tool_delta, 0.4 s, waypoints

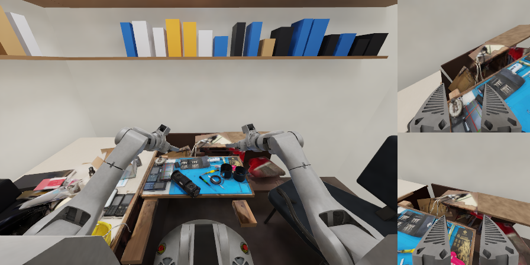R 226 454 721, -22 54 81, 95 -8 30, 107. L -180 452 702, 14 59 80, 88 30 -38, 112. Base. Camera 606, 0 46 89, 100 0 0

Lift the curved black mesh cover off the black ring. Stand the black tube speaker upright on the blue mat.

R482479485521488479501 L480542475482486544499 B500500500
